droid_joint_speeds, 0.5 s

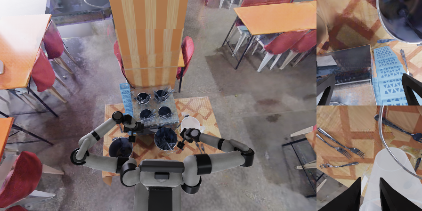R joints -68 72 -93 -130 -41 8 -67, 295 -208 194, 7 -22 -97, 61 78 -13, 24. L joints 51 114 81 -133 13 -49 -82, 307 188 268, 1 1 -100, -2 100 1, 89. Camera -121 23 1398, 50 0 -87, 4 -100 2

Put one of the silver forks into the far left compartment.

[0.03, 0.06, -0.15, 0.05, -0.29, -0.10, 0.15, 0.72, 0.00, 0.00, 0.00, 0.00, 0.00, 0.00, 0.00, 0.00]
